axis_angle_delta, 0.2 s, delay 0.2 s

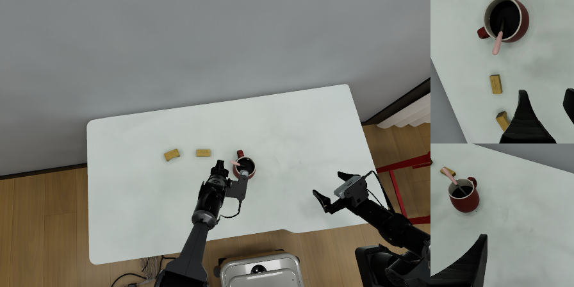R 267 -176 253, 67 35 -65, 43 -90 -5, 99. L 337 158 213, 28 -19 -94, -90 28 -32, 40. Camera 194 213 1159, 27 -6 -96, -15 -99 2

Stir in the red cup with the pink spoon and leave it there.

right position: 0.0 0.0 0.0; rotation: -0.13 0.19 0.97 0.1; gripper: 10.0
left position: -0.2 0.1 0.0; rotation: -0.40 -0.92 -0.02 0.6; gripper: 4.0
